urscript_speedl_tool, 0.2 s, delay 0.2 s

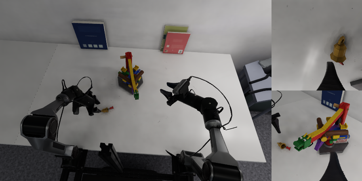R 162 671 413, -68 37 64, 67 -4 74, 46. L -205 871 399, 40 91 8, -19 0 98, 49. Camera 948, 2 86 51, 100 -2 0

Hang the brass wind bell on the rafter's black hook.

speedl(in_tool([0.000, 0.000, 0.000, 0.00, 0.00, 0.00]), a=5) # right
rq_move(137) # right
speedl(in_tool([0.002, -0.004, 0.093, 0.00, 0.00, 0.00]), a=5) # left
rq_move(129) # left
